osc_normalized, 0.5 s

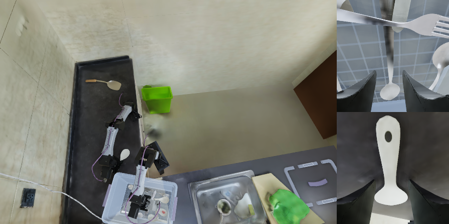R 264 131 5, -4 -7 -100, 51 -86 4, 49. L 251 458 17, -2 15 -99, 66 74 10, 39. Camera 81 564 1363, -23 -40 -89, -87 49 0

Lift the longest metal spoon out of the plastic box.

[0.009, 0.018, 0.018, 0.018, -0.017, 0.001, 1.00, 0.020, 0.019, 0.018, 0.012, -0.014, -0.003, 1.00]
